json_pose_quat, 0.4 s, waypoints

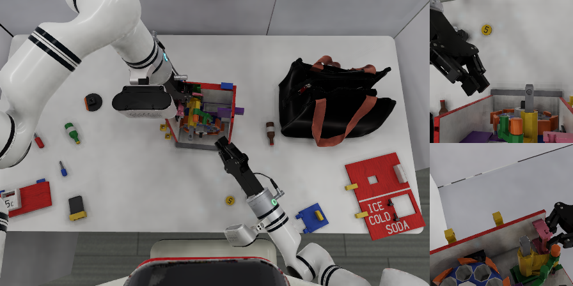R 329 -27 164, 82 56 12, 6 -29 95, 17. L 412 65 222, -2 -20 -98, 10 97 -20, 11. Camera 147 -11 866, 25 0 -97, -1 -100 0
{"right": {"position": [0.329, -0.027, 0.164], "rotation": [0.256, 0.390, 0.538, 0.702], "gripper": 0.017}, "left": {"position": [0.412, 0.065, 0.222], "rotation": [0.004, -0.050, -0.993, 0.103], "gripper": 0.011}}

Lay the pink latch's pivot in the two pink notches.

{"right": {"rotation": [0.257, 0.390, 0.537, 0.702], "gripper": 0.016}, "left": {"position": [0.412, 0.062, 0.223], "rotation": [0.003, -0.045, -0.994, 0.103], "gripper": 0.026}}
